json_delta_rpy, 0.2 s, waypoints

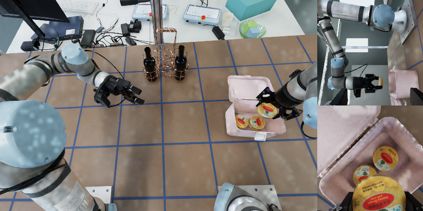R 409 -440 195, 0 0 -100, -77 -64 1, 72. L 460 74 255, -47 -89 0, 0 0 -100, 88. Camera 183 -16 789, 41 4 -91, -2 -100 -5

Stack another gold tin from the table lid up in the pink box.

{"right": {"position": {"x": -0.3, "y": -49.6, "z": 11.4}, "rotation": {"roll": 0.0, "pitch": 0.0, "yaw": -6.1}, "grip": 0.36}, "left": {"position": {"x": 0.0, "y": -0.2, "z": -0.1}}}
